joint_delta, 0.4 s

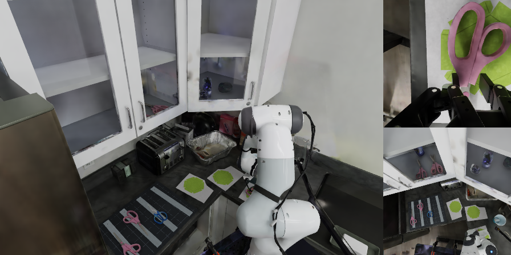R joints -30 34 -14 -139 37 169 81, 287 -350 36, 0 1 -100, 34 -94 -1, 33. Camera -211 460 1067, 71 -46 -54, -55 -84 0

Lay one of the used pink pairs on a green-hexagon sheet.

R476533528520518524490467
